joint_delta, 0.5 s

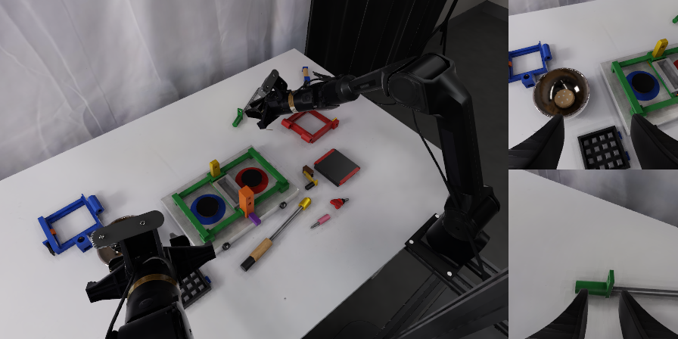R joints -5 129 -78 -64 -27 45, 563 -192 63, 75 42 -51, 50 -87 3, 26. L joints -18 49 -35 -2 30 2, 261 224 228, 75 -19 -64, -27 -96 -2, 54. Camera 0 227 697, 49 -37 -79, -60 -80 0

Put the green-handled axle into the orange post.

R485538464489472527501 L500500500500500500499
